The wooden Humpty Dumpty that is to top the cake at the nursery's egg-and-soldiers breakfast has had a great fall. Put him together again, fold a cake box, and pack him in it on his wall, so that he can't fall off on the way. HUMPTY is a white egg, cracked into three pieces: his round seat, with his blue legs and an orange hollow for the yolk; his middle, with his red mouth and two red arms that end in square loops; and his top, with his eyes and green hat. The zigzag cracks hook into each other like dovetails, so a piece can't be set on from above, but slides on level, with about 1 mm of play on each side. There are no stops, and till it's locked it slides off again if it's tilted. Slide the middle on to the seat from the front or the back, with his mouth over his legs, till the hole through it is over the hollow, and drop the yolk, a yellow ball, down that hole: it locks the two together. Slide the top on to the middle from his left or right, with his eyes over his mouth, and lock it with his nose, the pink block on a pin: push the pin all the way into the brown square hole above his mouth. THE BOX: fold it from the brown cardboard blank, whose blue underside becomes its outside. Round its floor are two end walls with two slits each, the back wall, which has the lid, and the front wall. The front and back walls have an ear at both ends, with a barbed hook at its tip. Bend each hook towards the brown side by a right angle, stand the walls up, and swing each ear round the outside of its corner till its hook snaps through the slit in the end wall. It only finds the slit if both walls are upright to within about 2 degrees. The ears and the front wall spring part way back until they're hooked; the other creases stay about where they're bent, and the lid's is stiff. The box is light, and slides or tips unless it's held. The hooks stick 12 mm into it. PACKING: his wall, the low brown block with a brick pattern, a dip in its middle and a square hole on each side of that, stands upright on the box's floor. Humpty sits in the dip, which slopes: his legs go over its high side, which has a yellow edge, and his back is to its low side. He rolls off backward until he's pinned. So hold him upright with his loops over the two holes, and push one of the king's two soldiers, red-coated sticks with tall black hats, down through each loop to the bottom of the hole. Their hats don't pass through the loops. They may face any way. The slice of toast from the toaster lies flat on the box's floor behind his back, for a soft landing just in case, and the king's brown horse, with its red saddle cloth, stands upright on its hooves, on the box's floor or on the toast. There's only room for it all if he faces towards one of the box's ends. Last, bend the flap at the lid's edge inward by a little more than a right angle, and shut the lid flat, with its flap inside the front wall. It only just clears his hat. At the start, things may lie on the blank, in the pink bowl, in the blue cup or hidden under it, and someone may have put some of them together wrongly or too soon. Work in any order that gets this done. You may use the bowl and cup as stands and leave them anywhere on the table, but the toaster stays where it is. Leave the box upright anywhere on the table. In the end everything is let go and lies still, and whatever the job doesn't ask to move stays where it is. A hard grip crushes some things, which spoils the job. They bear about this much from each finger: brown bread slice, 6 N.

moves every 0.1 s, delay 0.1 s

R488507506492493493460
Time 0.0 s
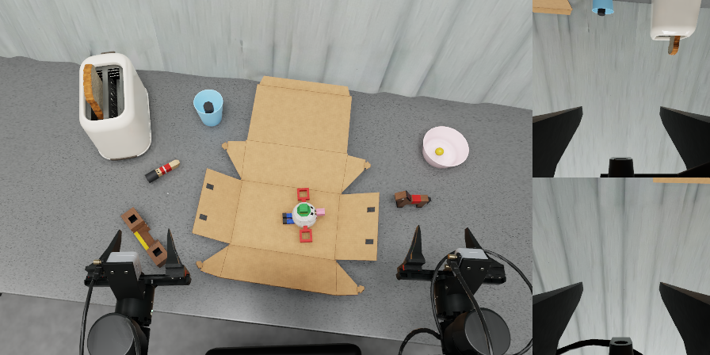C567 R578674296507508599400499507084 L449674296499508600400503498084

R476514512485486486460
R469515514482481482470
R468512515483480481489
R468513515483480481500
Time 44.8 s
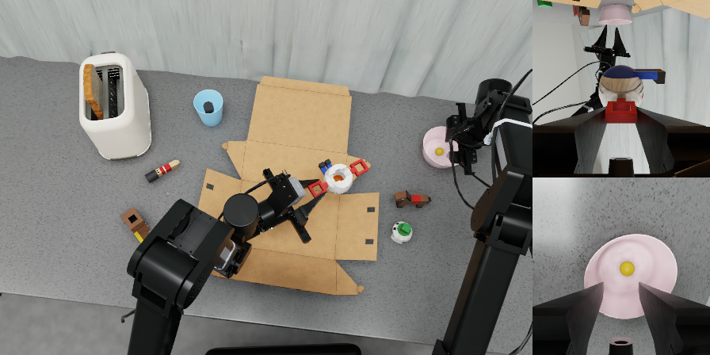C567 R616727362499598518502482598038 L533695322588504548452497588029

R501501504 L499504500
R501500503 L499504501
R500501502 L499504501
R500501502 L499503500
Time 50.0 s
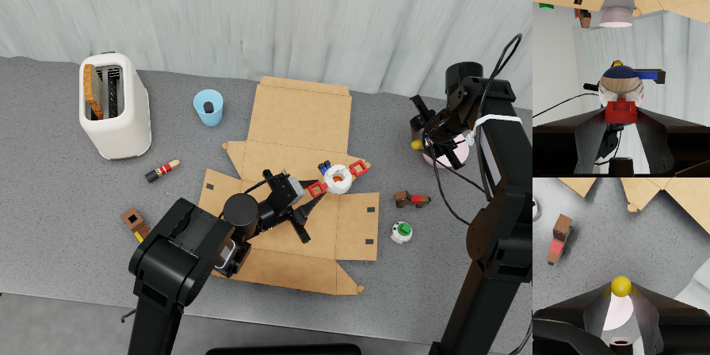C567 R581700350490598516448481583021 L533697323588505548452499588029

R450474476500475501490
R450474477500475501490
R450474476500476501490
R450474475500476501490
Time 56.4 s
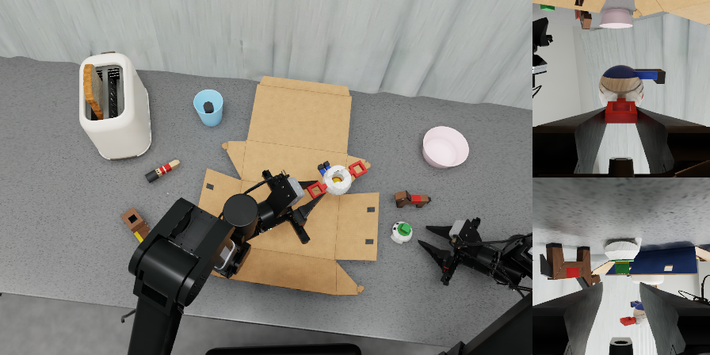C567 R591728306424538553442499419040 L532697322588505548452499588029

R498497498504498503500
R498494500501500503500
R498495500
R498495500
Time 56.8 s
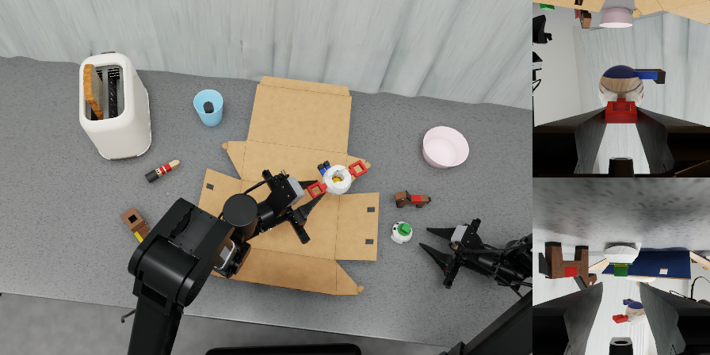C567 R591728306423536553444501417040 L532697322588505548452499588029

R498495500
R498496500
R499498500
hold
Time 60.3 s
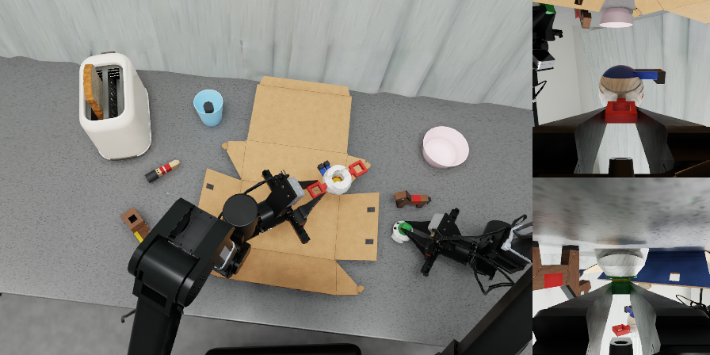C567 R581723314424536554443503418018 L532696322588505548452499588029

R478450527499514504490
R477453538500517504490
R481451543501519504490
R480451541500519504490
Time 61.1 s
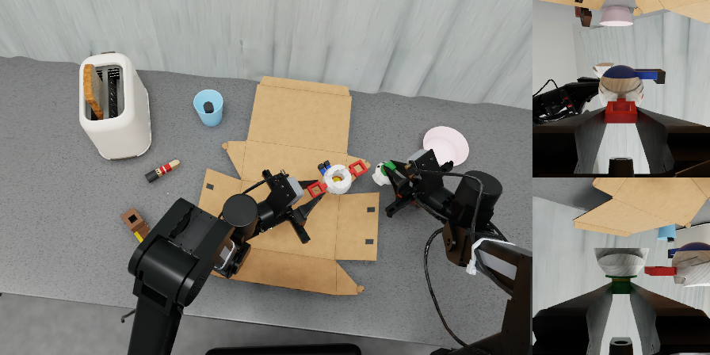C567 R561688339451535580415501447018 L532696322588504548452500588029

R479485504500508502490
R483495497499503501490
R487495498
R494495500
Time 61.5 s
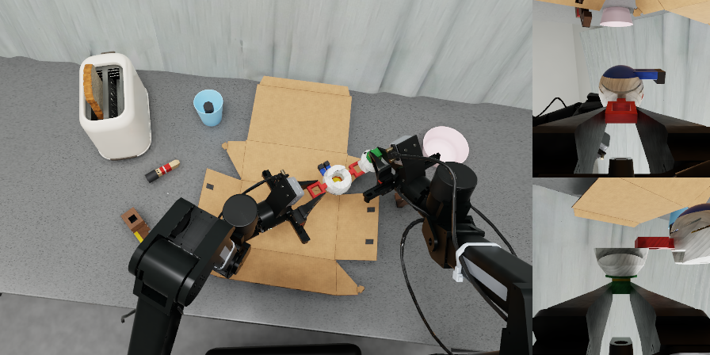C567 R554685339456536582412500453018 L532697322588504548452500588029

R498496501
R500497501
R500496501
R500496501
R500496501
R500497501
R500497501
R500497501
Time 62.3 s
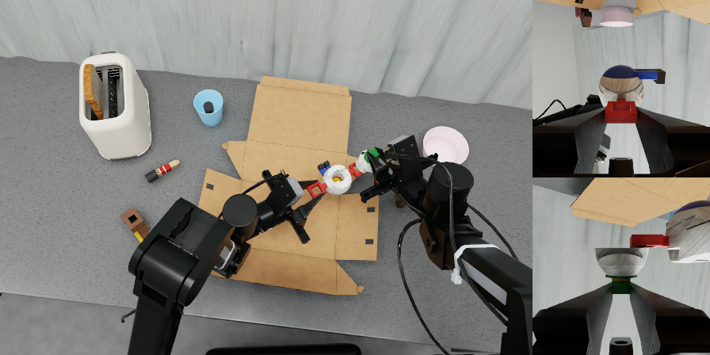C567 R554684339456535583412499453018 L532696322588504548452500588029

R500498501
hold
hold
R497499499
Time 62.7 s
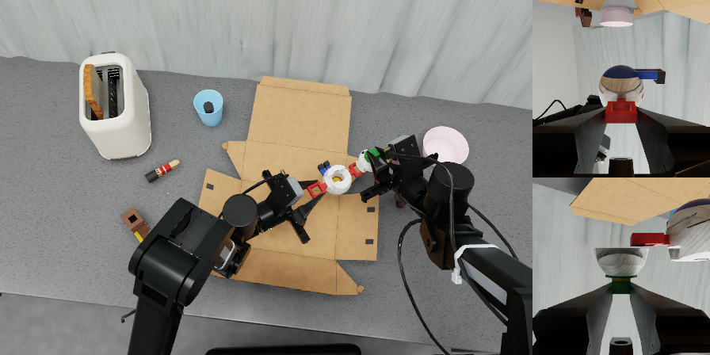C567 R553684339456535583412499453018 L532696322588504548452500588029

R494500498
R494500498500501500490
R494502497
R494503496
R495502496499501499490
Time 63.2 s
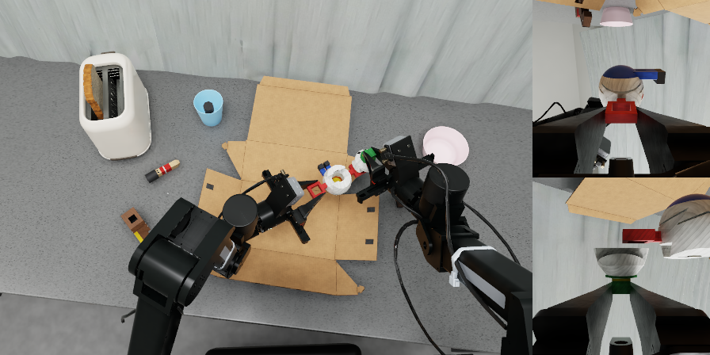C567 R551683338456534583412499453018 L532696322588504548452500588029

R495502497
R495503496
R495505496
R495504496
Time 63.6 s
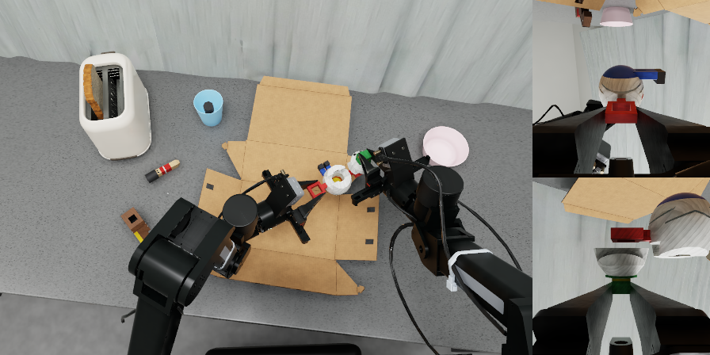C567 R548683337456534583412500453018 L532696322588504548452500588029

R495503496
R495502496
R495502496
R494502496
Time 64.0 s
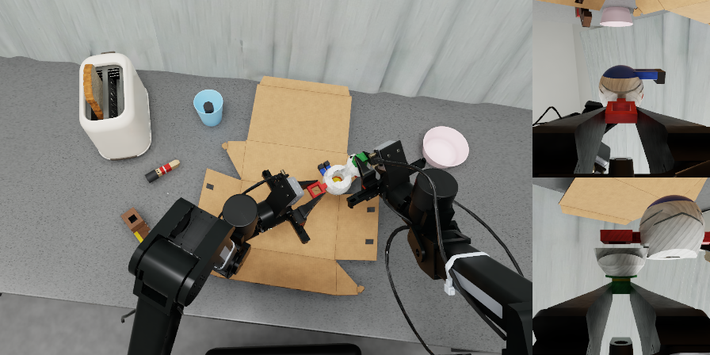C567 R547683336457535583411500454018 L532696322588504548452500588029

R493502496
R490502494
R488502493
R487502493
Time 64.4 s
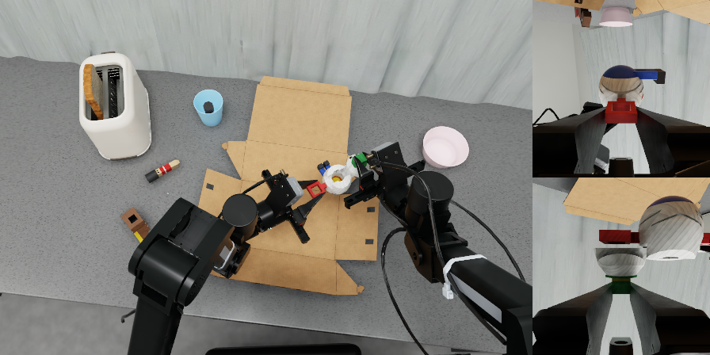C567 R547683336461535585410502457018 L532696322588504548452500588029

R485502492498496502490
R483502491498495502490
R481503490498495502490
R479504489498494503490
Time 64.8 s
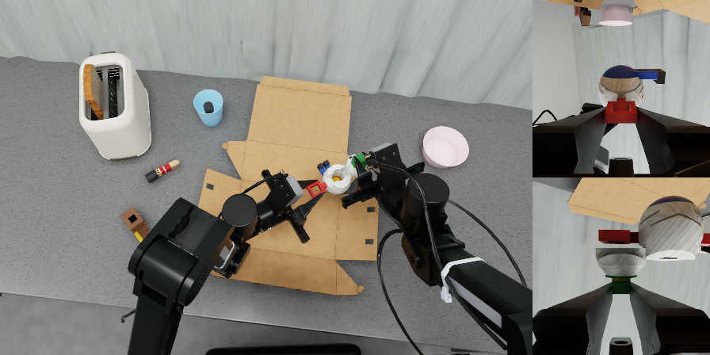C567 R546683336464535586408504460018 L532696322588504548452501588029

R477503489498492503490
R500500500500500500490
hold
R498500499
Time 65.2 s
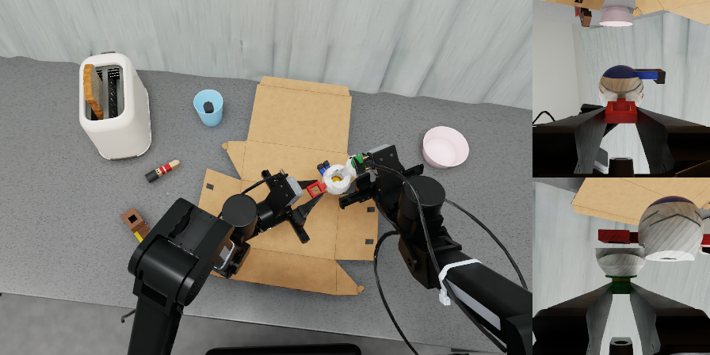C567 R547683335466535587408504462018 L532696322587504548452501588029

R497500499
R497500499
R499501500499497501490
R501502502498494502490
R502503503497492502490
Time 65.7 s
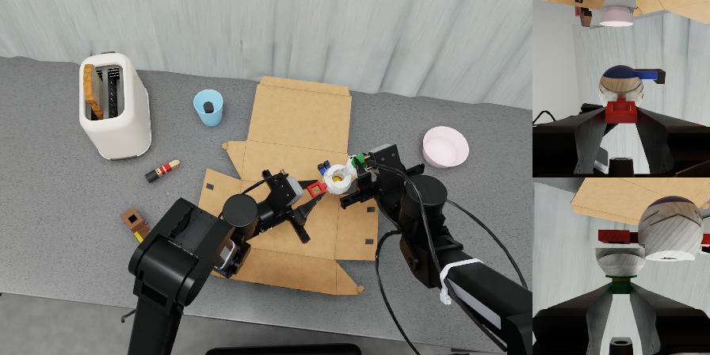C567 R547683336463535586409502459018 L532696322588504548452501588029

R503504503496492502490
R501504501497495500490
R498504499
R498503499
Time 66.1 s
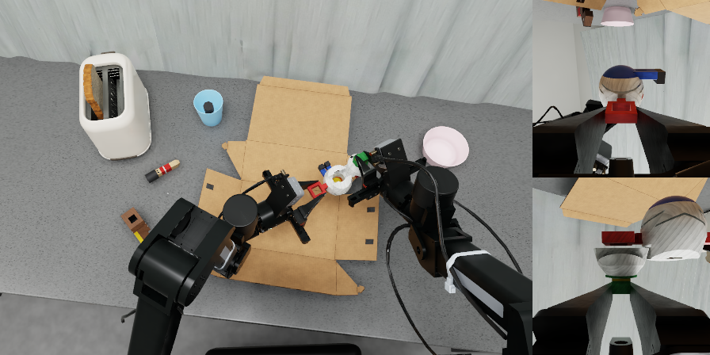C567 R547684336456537582412499453018 L533696322588504548452501588029

R499502499
R499502499
R499502499
R500502499
hold
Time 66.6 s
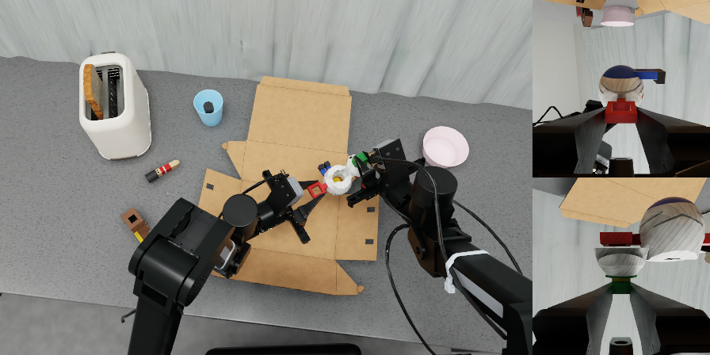C567 R547684336456537582412499453018 L533696322588504548452501588029

hold
hold
R501502499
R502502498501501499490
R502502499
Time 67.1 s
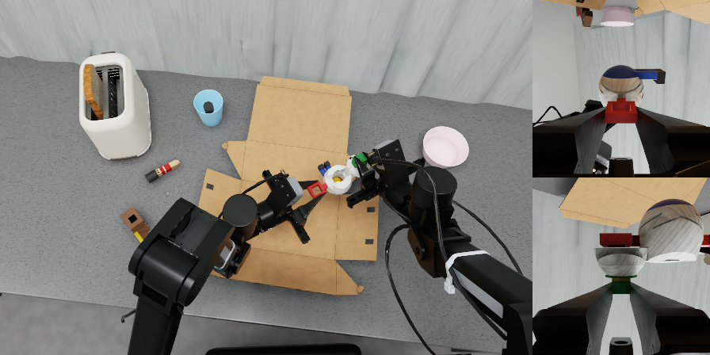C567 R547685336456537582412500453018 L533697322588505548452501588029

R502500500
hold
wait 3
R499500500
R496500499
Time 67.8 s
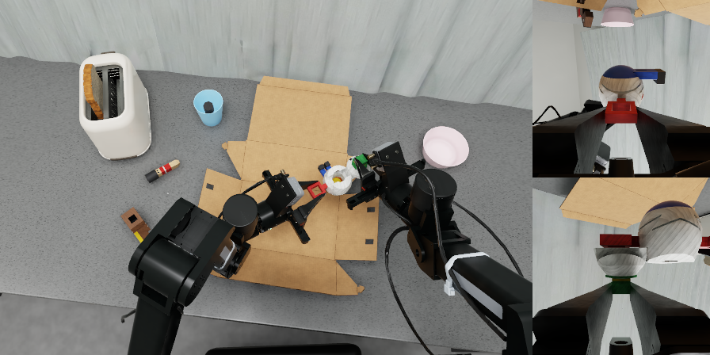C567 R547685336457537582412500453018 L532697322588505548452501588029

R494500497500501501490
R493500496
R492500496
R489500495
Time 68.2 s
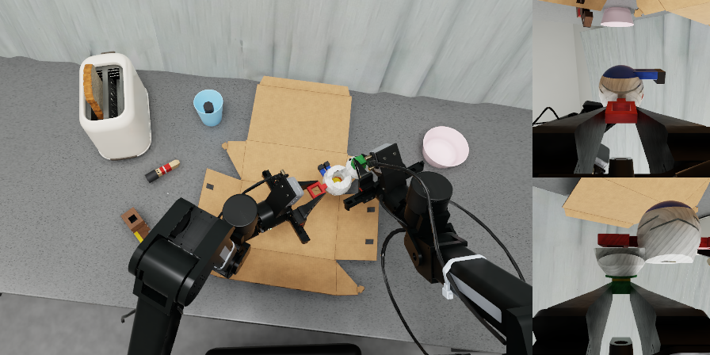C567 R546684335460536584410502456018 L532697322588504548452501588029

R488500495499498502490
R486501493499496503490
R484501492498495503490
R483501492498494503490
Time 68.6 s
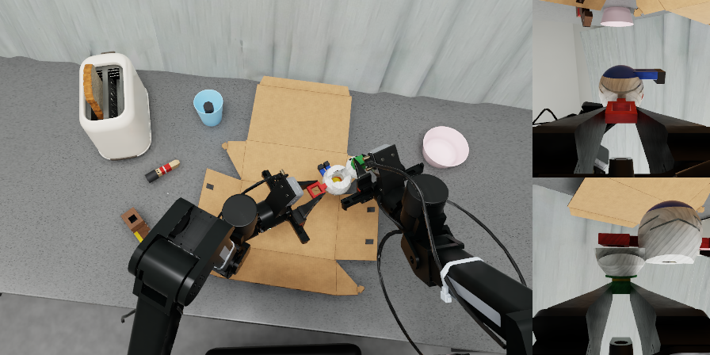C567 R546684335464536586409504460018 L532696322588504548452501588029

R480501491498494504490
R500500500500500500490
R500500500500500500490
R498500499
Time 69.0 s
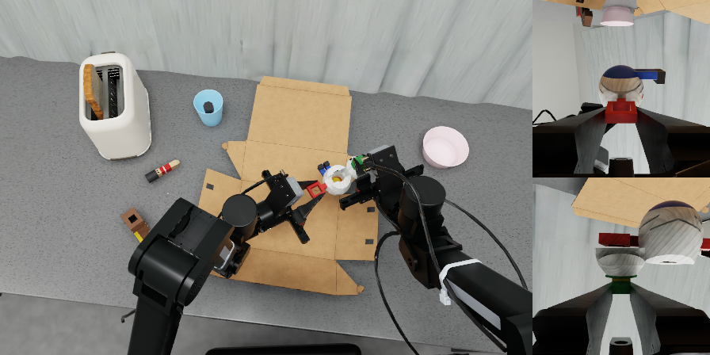C567 R547684335466536587408505462018 L532696322588504548452501588029

R498500499
R498501499
R499501500499497502490
R500501502498494503490
R501501503497492504490
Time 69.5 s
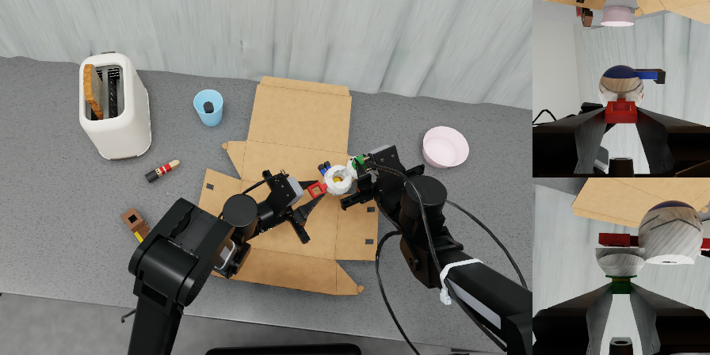C567 R547684335464536586408504460018 L533697322588504548452501588029

R502500503497493504490
R501500502498495503490
hold
hold
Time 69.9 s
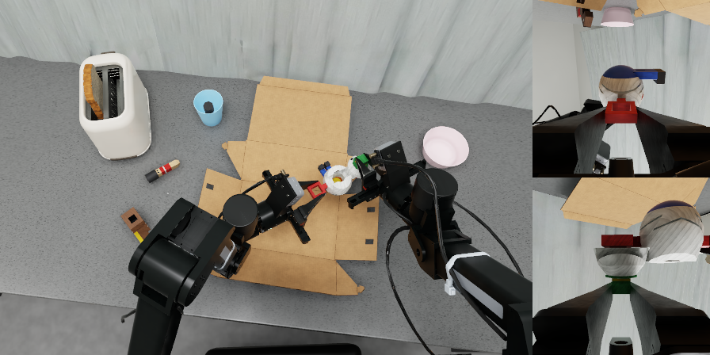C567 R547685336456537582411499454018 L533697322588505548452501588029

hold
hold
hold
hold
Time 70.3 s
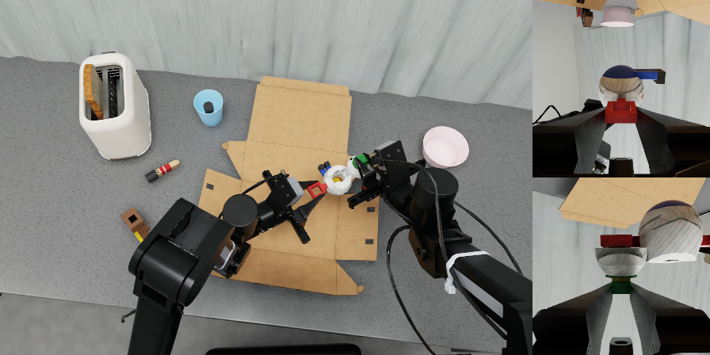C567 R547685336456537582412498453018 L533697322588504548452501588029

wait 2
R500499500
R500499500501501499490
R500499500
R499498500
R499498499
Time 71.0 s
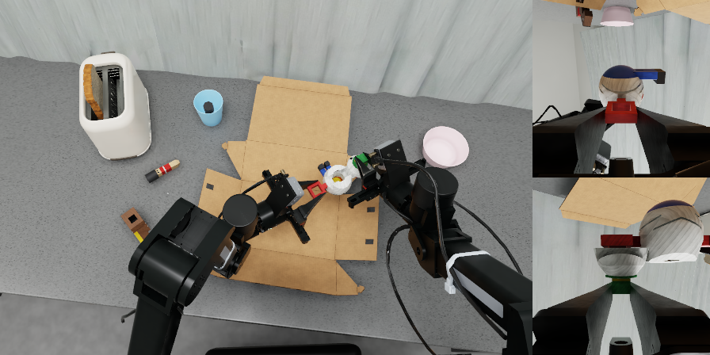C567 R547684336456537582412499453018 L532696322588504548452501588029

R498499499
R498500499
R498501498
R498501498
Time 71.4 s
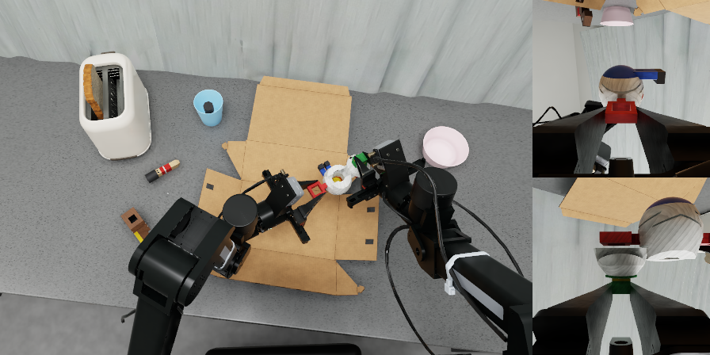C567 R547684336457537582411500454018 L532696322588504548452501588029

R498500498
R498500498
R497500498
R497501498
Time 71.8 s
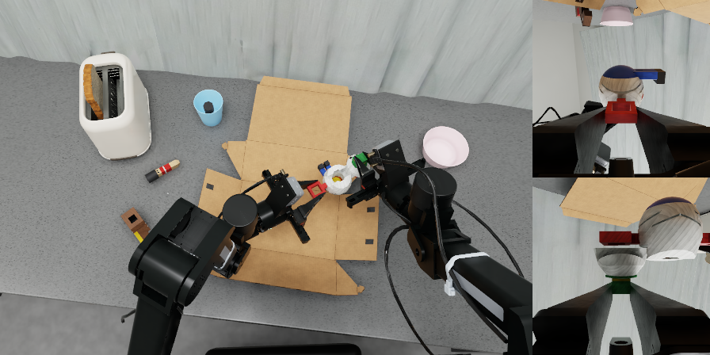C567 R547684336457537583411500454018 L532696322588504548452501588029

R498501498
R498501498
R498501498
R498500499
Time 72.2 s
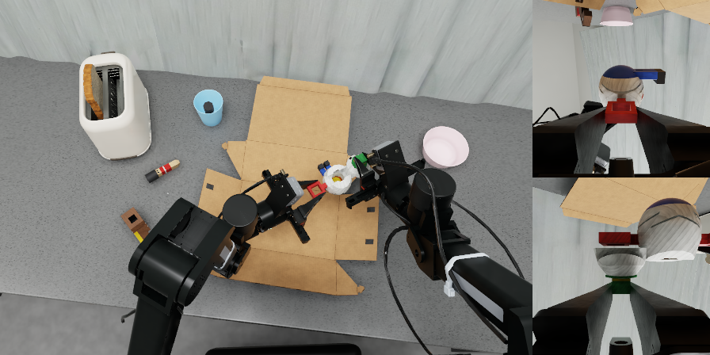C567 R546684335457537582411500454018 L532696322588504548452501588029

hold
hold
hold
R498500499
R495500498
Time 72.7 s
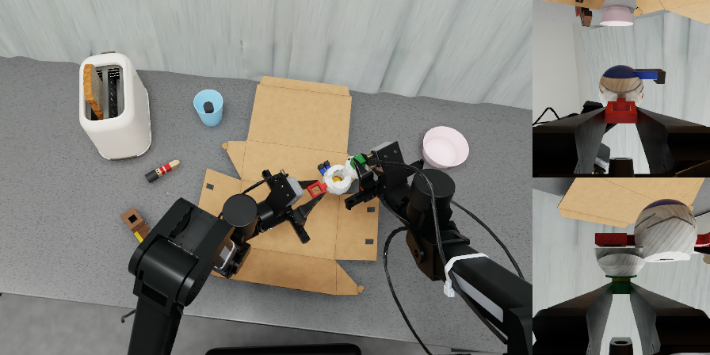C567 R546684335456537582412499453018 L532696322588504548452501588029

R496500498
R496500498
R496500498
R496500498
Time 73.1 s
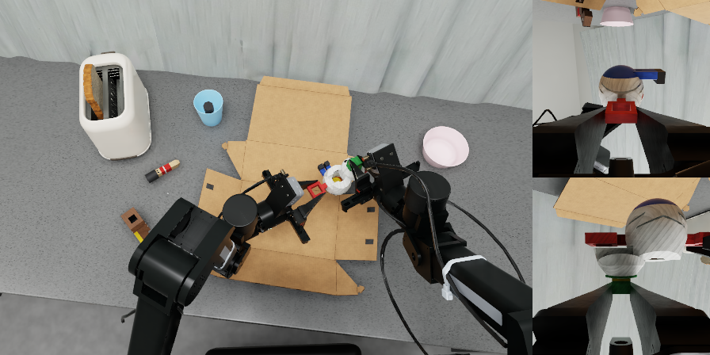C567 R543684334456537582412499453018 L532696322588504548452501588029

R497500498
R496499498
R496500498
R496500498
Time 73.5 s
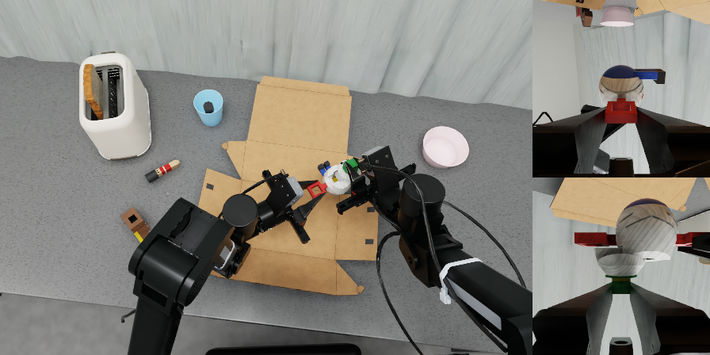C567 R542684333456537582412500453018 L532696322588504548452501588029

R495500498
R497499499
R496499498
R495500498501500500490
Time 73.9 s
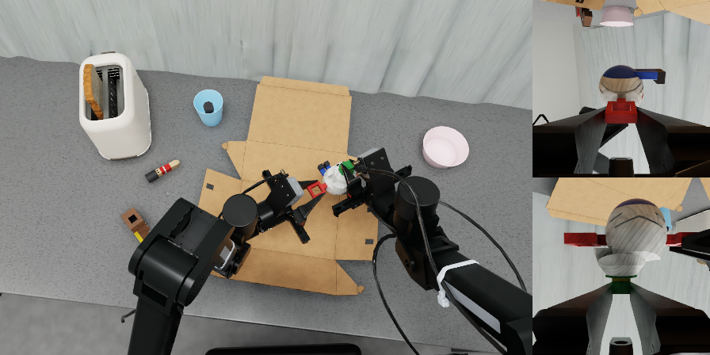C567 R540684332456537582412500453018 L532696322588504548452501588029

R495500498
R496499498
R495500498
R496500498
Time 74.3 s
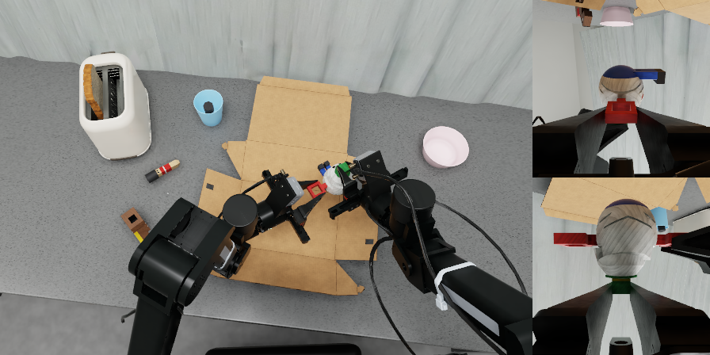C567 R537684331455536582412500452018 L532696322588504548452501588029

hold
hold
R502499501
R502499501
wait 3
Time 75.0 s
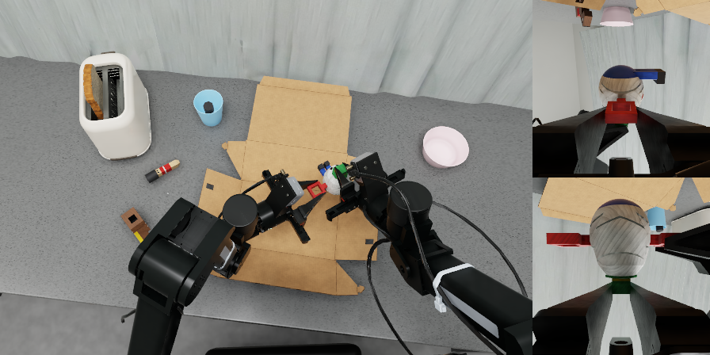C567 R537684330455536582412500452018 L532696322588504548452501588029

hold
hold
hold
L500500500500500500516
L500500500500500500516
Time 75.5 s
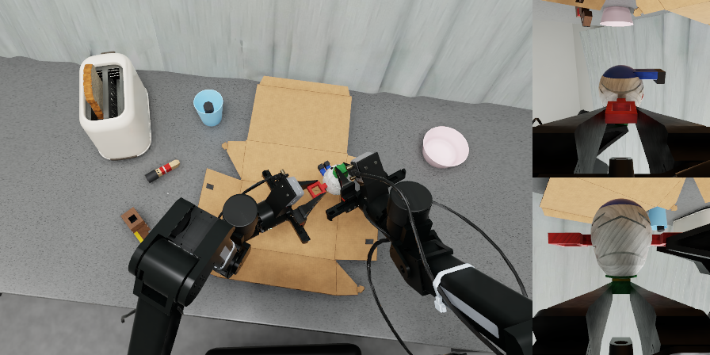C567 R537684330456536582412500452018 L532696322588504548452501588030

L500500500500500500513
hold
hold
hold
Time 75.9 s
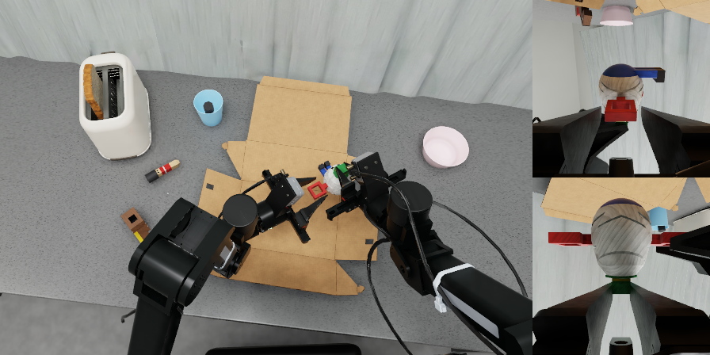C567 R537684330456536582412500453018 L532696322588504548452501588043

hold
L481500491500501501500
L461501481499501502500
L454511487495503511500
L458521496490505519500
L463539499486506524500
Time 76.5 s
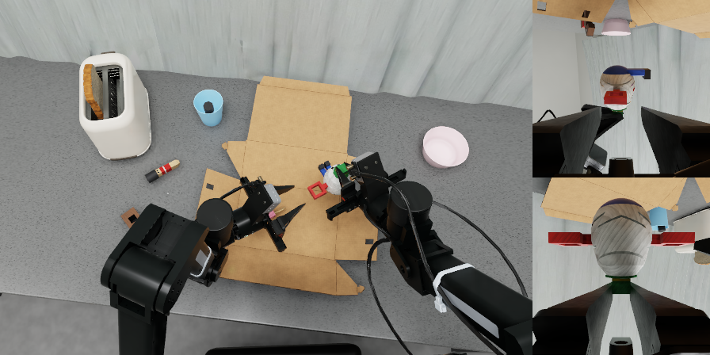C567 R537684330456536582412500453018 L517699319587517546453500589043

L466553497485506524500
R498500500500491500490 L470557495486506522492
R497500499501482500490 L472555496488506520492
R495499498501477499490 L475556496490506517495
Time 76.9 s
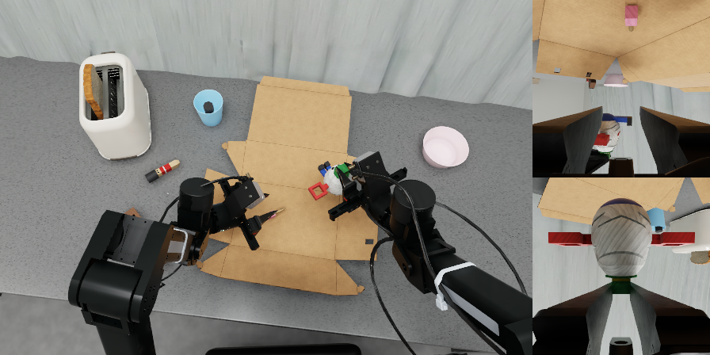C567 R537685330449537578416499445018 L504718319581548535458504591037

R493498497501475499490 L477556497491505516500
R493498497501474499490 L486535496494503510500
R494500495501474499490 L494514496497502504500
R494500494501474500490 L499502499
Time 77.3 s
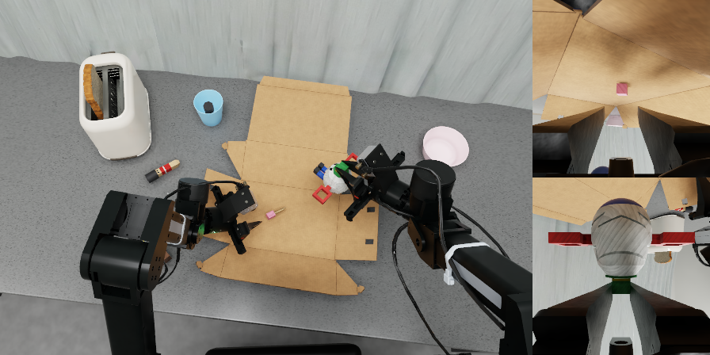C567 R536684331430536562433499426018 L498732317575561527461507592036

R494500494500474500490
R494500493500474500490 L500501498
R495501492500474500490 L501501497
R495502490499474500490 L501501498
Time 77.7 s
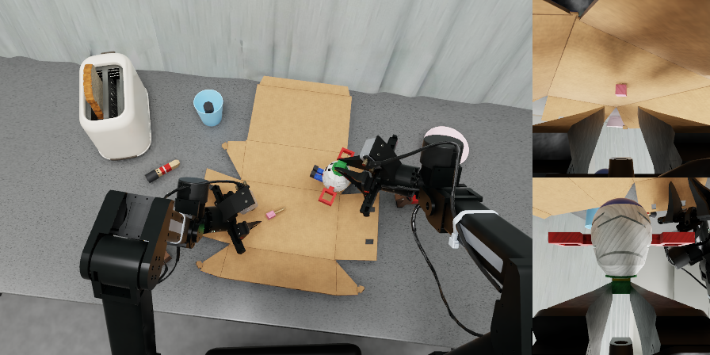C567 R535684331414536535462501407018 L498732318574561527461506592036

R495501489499474501490
R495500488499477502490
R496499488498480503490
R496497489498484503490
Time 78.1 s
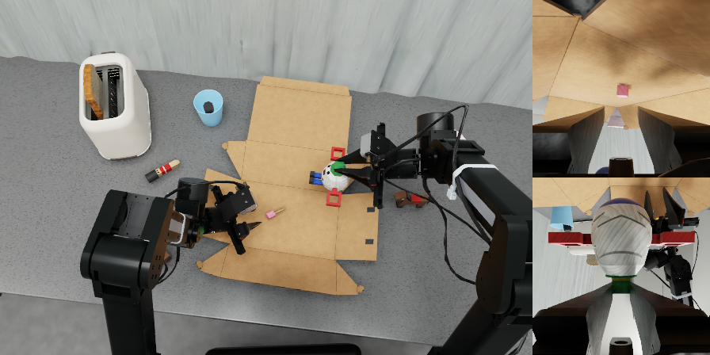C567 R535685330408538510490502401018 L498733317575561526462507592036

R497496490498488503490
R497496491498494504490
R497496493498497504490
R497495496497499504490
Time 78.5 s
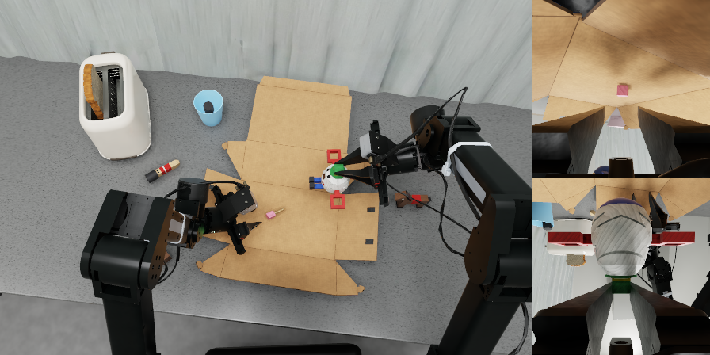C567 R535685328408538501500503400018 L498733317575561526462507592036

R497495496497500504490
R497495497497500504490
R498497497497500503490
R499498498
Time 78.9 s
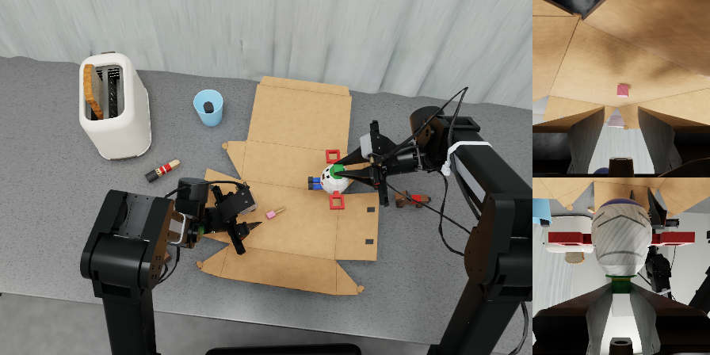C567 R534684328407536500500501400018 L498733317575561526462507592036

hold
hold
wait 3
L507506502502496500500
L513511504503493500500
